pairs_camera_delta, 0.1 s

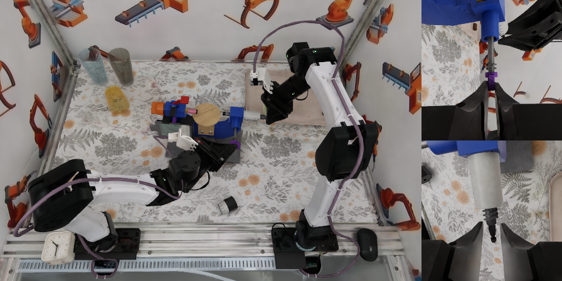R 182 -73 908, -59 43 68, 21 -74 64, 21. L 60 19 852, 58 -62 52, 28 -45 -85, 8. Camera 954, 2 -49 -87

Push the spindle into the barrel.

R: rotation rx=+0.0 ry=+0.0 rz=+0.1 grip=-1 | L: position x=+2 y=-5 z=+3 rotation rx=+0.0 ry=-0.2 rz=-0.4 grip=-8
